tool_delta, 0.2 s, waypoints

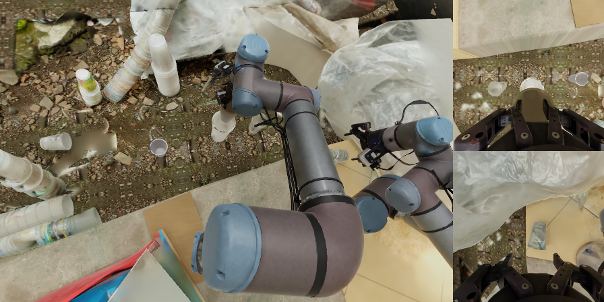R 595 791 270, -11 98 15, 27 17 -95, 88. L 151 806 414, 0 100 0, -98 0 -19, 49. Camera 1125, 16 95 28, 99 -16 0

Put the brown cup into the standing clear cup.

R500500500499500502499 L506512499500500500539
